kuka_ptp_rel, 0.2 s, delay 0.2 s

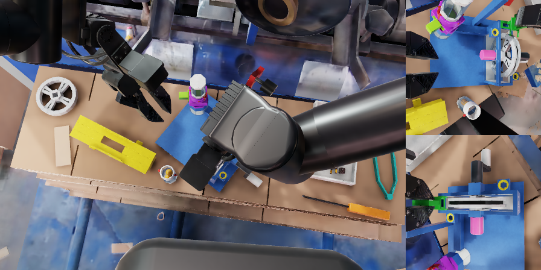R joints 78 -164 -57 -126 7 52 67, 366 -32 64, 28 -16 -95, 48 88 0, 9. L joints 69 136 35 -98 40 -9 -44, 371 153 39, -23 -41 -88, -88 48 0, 20. Camera 148 24 773, 25 4 -97, 16 -99 0

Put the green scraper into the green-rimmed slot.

R: PTP_REL {A1 0.17, A2 0.44, A3 -0.14, A4 0.51, A5 -0.24, A6 -1.11, A7 -0.13}
R: GRIP(0.0)
L: PTP_REL {A1 0.05, A2 0.05, A3 0.00, A4 0.00, A5 0.02, A6 0.02, A7 -0.01}
